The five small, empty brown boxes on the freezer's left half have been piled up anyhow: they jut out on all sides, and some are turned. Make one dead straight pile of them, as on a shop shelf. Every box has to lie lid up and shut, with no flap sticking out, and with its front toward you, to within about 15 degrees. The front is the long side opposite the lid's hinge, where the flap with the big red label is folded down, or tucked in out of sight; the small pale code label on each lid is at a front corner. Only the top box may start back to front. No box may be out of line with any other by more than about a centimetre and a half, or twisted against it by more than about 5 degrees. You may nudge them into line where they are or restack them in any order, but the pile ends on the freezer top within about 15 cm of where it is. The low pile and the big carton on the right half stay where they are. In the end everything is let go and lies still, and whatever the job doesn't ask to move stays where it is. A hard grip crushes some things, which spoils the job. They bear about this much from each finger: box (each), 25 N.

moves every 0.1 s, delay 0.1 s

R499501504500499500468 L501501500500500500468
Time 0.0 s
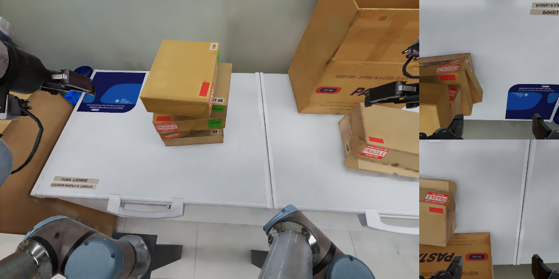C560 R601586322503588547400499508087 L417583331503587549400501505088

R499501509500497500468 L502502500501501500468
R495504527501490500468 L505505499502503500468
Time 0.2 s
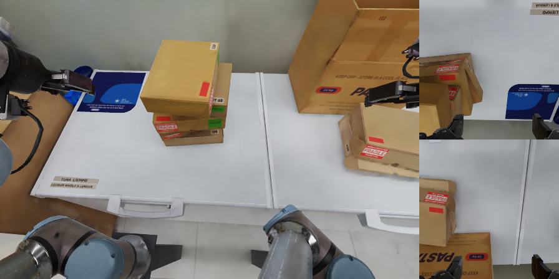C560 R601586323503588547400499507082 L417583331503587549400501505081

R492506543502484500490 L508508499503504500490
R487508562503477500478 L511511498505506500481
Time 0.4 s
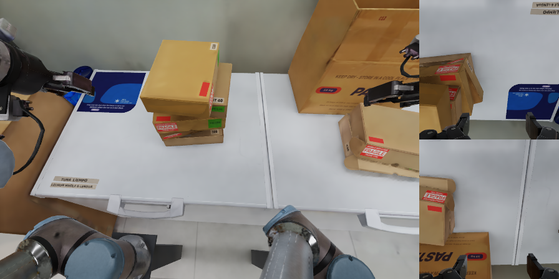C560 R601587325501588547400499504063 L418584331504587550400501506061

R482510574503472500492 L514513498506507500495
R476511582504469500500 L516515498506508499500
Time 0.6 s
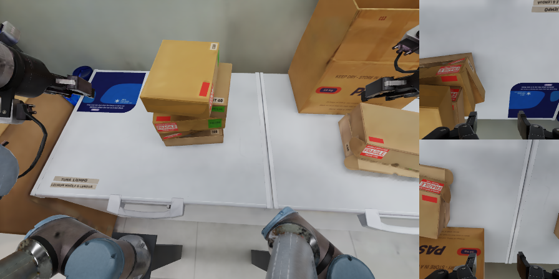C560 R599588333496588548400499494055 L419585331505586551400501509056

R471512585504467500500 L517516498507509499500
R466513585504466500500 L517516498507509499500
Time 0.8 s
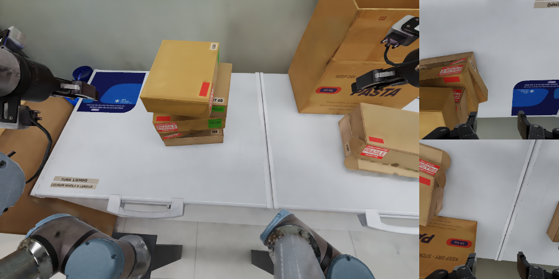C560 R596589343490587548402499480055 L421587330507584553401501512056

R462513585504465501500 L518517499507509499500
R458514582504464501500 L518517499507509499500
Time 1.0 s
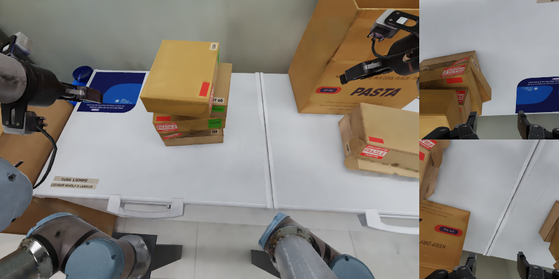C560 R592591353483586548406499467055 L423589330510583555401501516056

R454514580504463502500 L518517499507509499500
R450515577504463502500 L518517499507509499500
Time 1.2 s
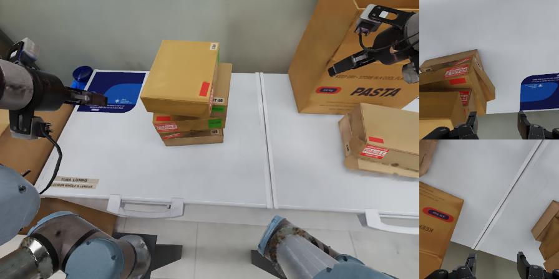C560 R587592363475585546412499453055 L425591330512581557402501520056

R446515574504462502500 L517517499507509498500
R442515569504462502500 L517517500507509498500
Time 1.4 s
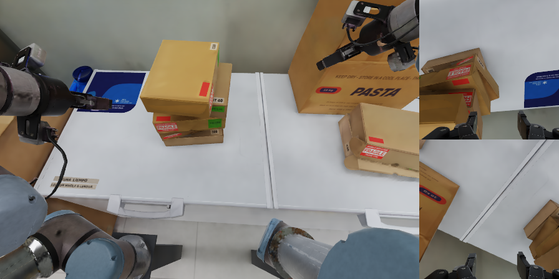C560 R581594372467584542420500440055 L428593330514579559403500523056

R439515565503462503500 L517517500507509498500
R436516560503461503500 L518517500507509498500
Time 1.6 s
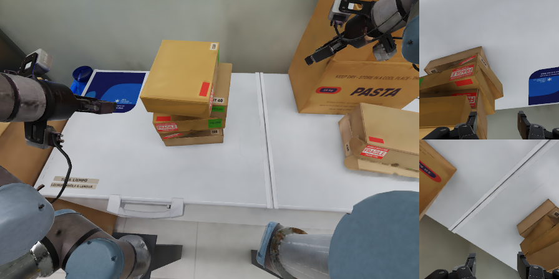C560 R574596380460584538431500428055 L430595330517577561404500527056

R433516557502461503500 L518517500506509498500
R430516552502460504500 L518517500506510498500
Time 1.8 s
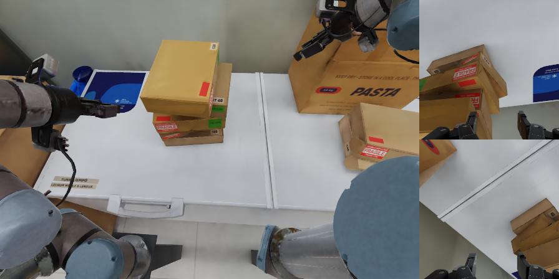C560 R566598387453583532443500418055 L432597330520576562405500530056

R428516547502459504500 L518517501506510498500
R425517541502459504500 L517517501507510498500
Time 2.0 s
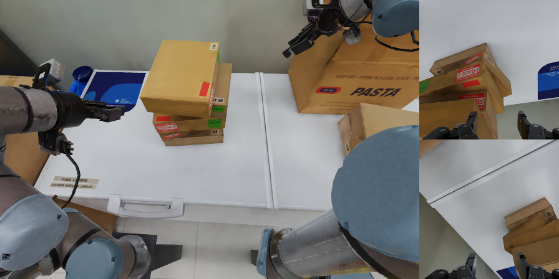C560 R558600393448582524458500409055 L434600330523574563406500534056

R424517536502458504500 L517517501507509497500
R422517530501458504500 L517517502507509497500
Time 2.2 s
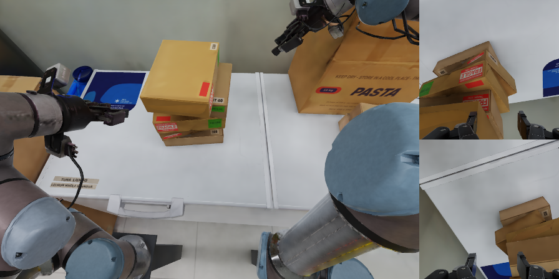C560 R547602399442580513479500402055 L436602331527571564408500539056

R421517524501457504500 L517517502507509497500
R422517517500458504500 L517517502506509497500
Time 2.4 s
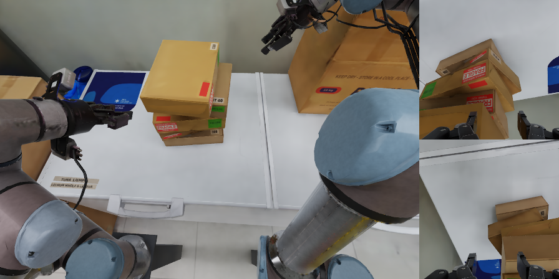C560 R540603402440580505492500400055 L438604331530570565409500541056

R423517512500458505500 L516517502506509497500
R433516506499463504500 L514515502505508498500
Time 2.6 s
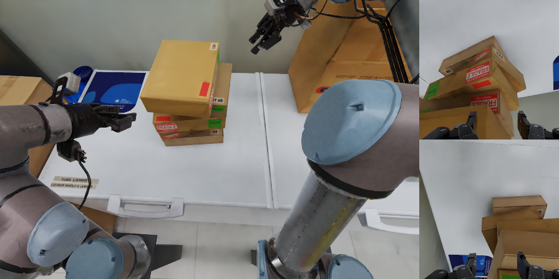C560 R530605404439579494510500400055 L440606331533568566411500545056

R442514502499468504500 L512513502504507498500
R458511500499477502500 L509509501503505498500
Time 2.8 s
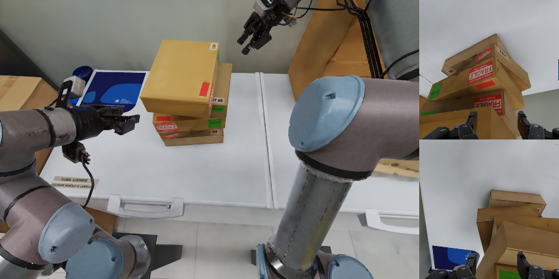C560 R522607404439578484525500403055 L442608331536566566412500548056

R471508499499484502500 L506507501502504499500
R482505499500490501500 L503504501
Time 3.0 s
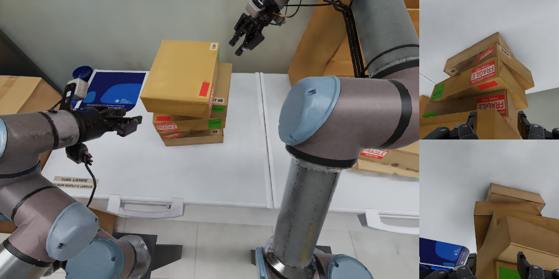C560 R517608404440577478534500406055 L443609332538565566413500550056

R490503499500494501500 L502502501
R495502500500497500500
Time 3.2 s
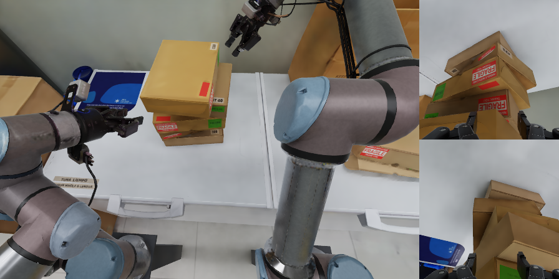C560 R515609404440577476537500407055 L443609332539564566414500550056

R498501500
hold
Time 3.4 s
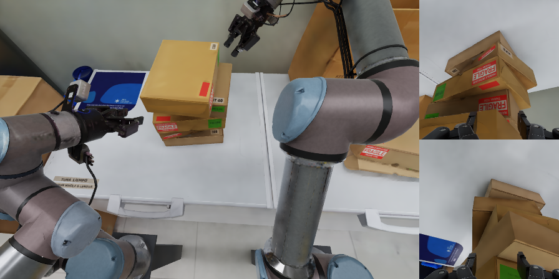C560 R515609404441577476538500408055 L443609332539564566414500551056

hold
hold
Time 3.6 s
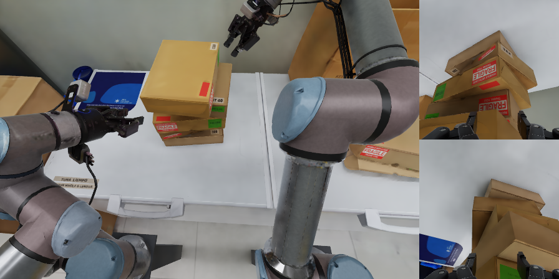C560 R515609404441577475538500408055 L443609332539564566414500551056

hold
hold
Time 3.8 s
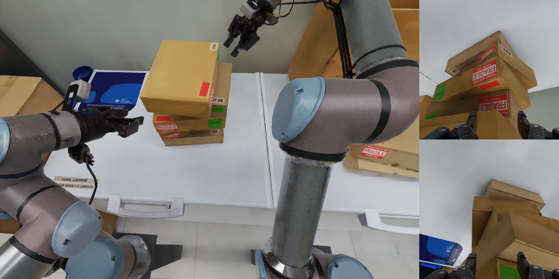C560 R515609404441577475538500408055 L443609332539564566414500551056

R497500499 L502500501
R495500497 L504500503
R487499491 L511499509
R480498486 L518498516
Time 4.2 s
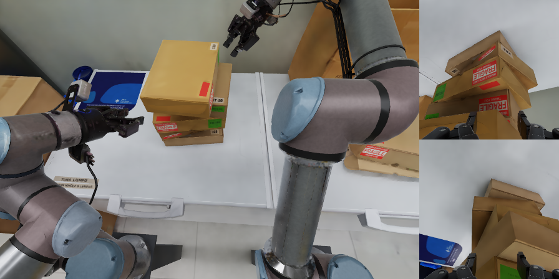C560 R514610404441577475539500408055 L444609332539565566414500551056

R474496481 L524497522
R470495479 L527497525
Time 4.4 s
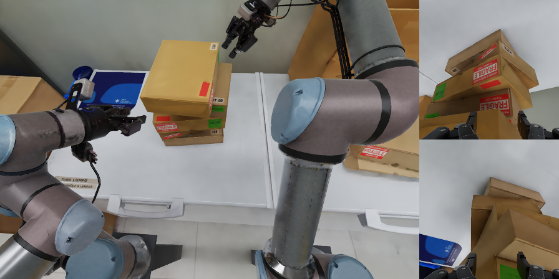C560 R512609402441577475539500408055 L446609334539565566414500551056

R472496481 L525497523
R475497483 L522498520
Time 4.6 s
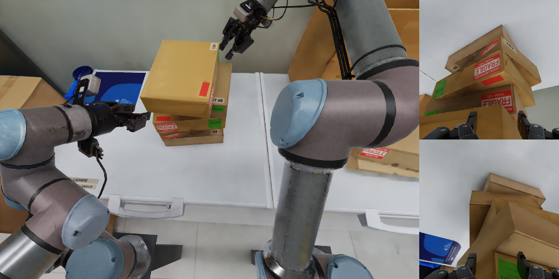C560 R508609399441577475539500408055 L449609337539565566414500551056

R482497487 L516498515
R488497491 L511498510
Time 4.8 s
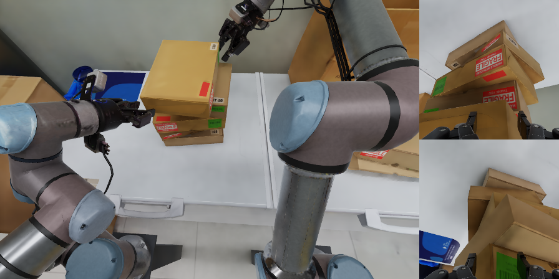C560 R505609398441577475539500408055 L452609340539565566414500551056

R494497493500501501500 L506498508
R499497494500503501500 L501498506500502500500
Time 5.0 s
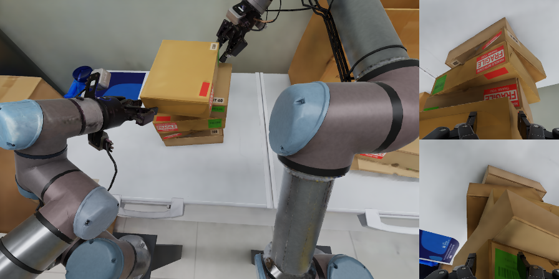C560 R504609397441577475538500408055 L453609341539565566414500551056

R507497490500509502500 L494498511500509500500
R513497485500515503500 L489498516499515501500
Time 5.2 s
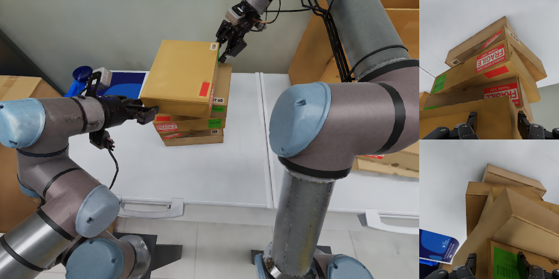C560 R504609396440576476537499407055 L453609341539565565414500552056

R519497479499522505500 L484498524499522501500
R522498474499527506500 L480498530498527501500
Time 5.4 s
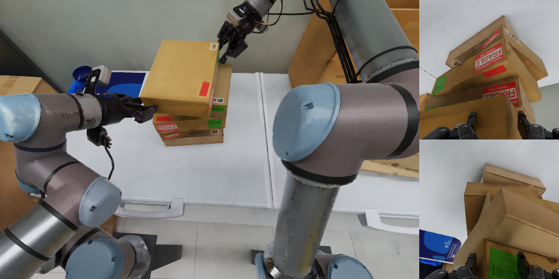C560 R506609394438576480531500405055 L451609343543566562418500558056

R523498470499530507500 L479497535498530501500
R522498467500532507500 L478497538498531501500
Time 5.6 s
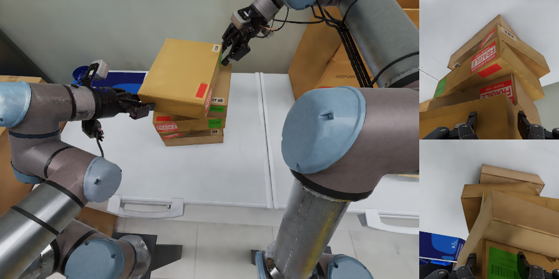C560 R509609391433573489516500401055 L448609348551567554428500569056

R520498465500533507500 L480497540498532501500
R518498463500533507500 L482497542499532502500
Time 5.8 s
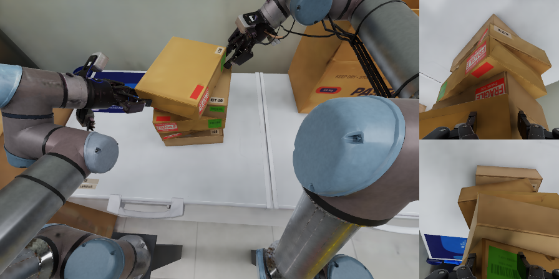C560 R512609387430572498503500400055 L446609353557568545438500578056

R515498462501533507500 L485497543499532502500
R513498461501533507500 L487497545499532502500
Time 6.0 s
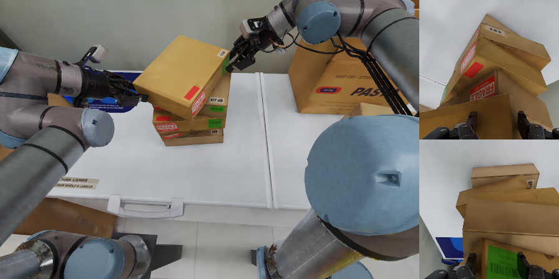C560 R513609384429570505492500400055 L445609357561569539446500584056

R510499461502533507500 L491498546499533502500
R508499460502533507500 L493498546499533502500
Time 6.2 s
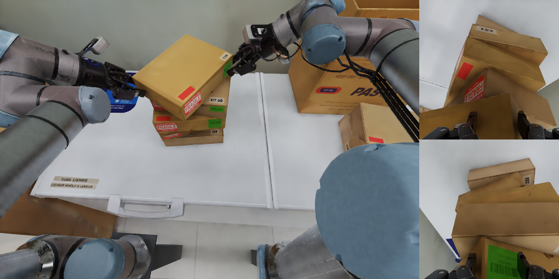C560 R515608379429568516479500402055 L443608362565570530458500591056

R504499460503533507500 L497498547499533502500
R502498460504533507500 L499498547499533502500
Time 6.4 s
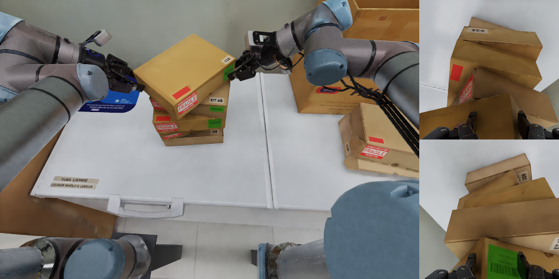C560 R516608375430566526465500406055 L442608368568571520471500596056

R498498461504533507500 L503498547500533503500
R496498461505533507500 L506498547500533503500
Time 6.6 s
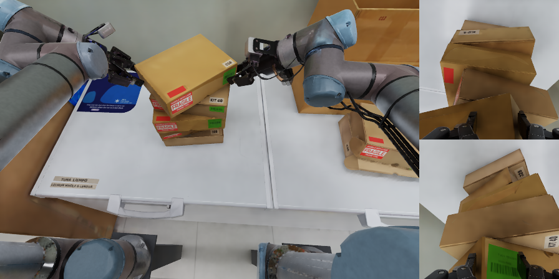C560 R516608370432564536453500412055 L442608373569572511484500599056

R493498462505533507500 L509498546500533503500
R491498463505533507500 L513499546500533503500
